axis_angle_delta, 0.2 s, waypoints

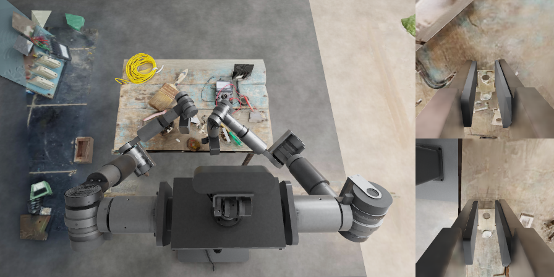R 363 15 24, 0 0 -100, 99 11 0, 12. L 474 145 12, 0 -2 -100, -100 8 0, 13. Camera -43 55 1203, 35 -1 -94, 0 -100 1

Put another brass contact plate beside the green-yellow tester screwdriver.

right position: 0.0 0.0 0.0; gripper: 1.0
left position: 0.0 0.0 0.0; rotation: 0.53 -0.15 -0.84 0.1; gripper: 0.6
